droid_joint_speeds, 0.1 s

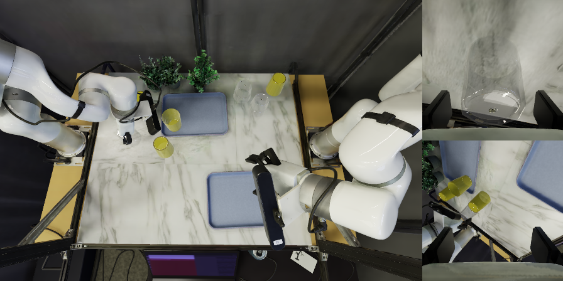R joints 48 -25 -44 -43 67 39, -179 -169 302, 36 53 -77, -80 -26 -55, 89. L joints 9 -13 -26 -4 58 -8, 28 295 76, -11 33 -94, -94 -34 -1, 89. Camera -282 -56 872, 33 0 -94, 1 -100 0

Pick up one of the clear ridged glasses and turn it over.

[0.00, 0.00, 0.00, 0.00, 0.00, 0.00, 0.00, 0.00, 0.08, 0.02, -0.03, -0.12, 0.01, 0.12]
